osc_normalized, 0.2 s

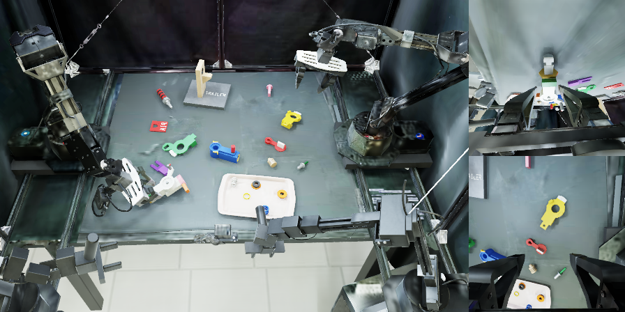R 82 -268 210, 11 23 -97, -6 -97 -24, 60. L -184 200 51, 26 -48 -84, 88 47 1, 46. Camera -883 -16 1017, 65 -2 -76, -2 -100 0

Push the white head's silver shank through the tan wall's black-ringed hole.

[0.000, 0.000, 0.000, 0.000, 0.000, 0.000, -1.00, 0.000, 0.000, 0.000, 0.000, 0.000, 0.000, -0.52]
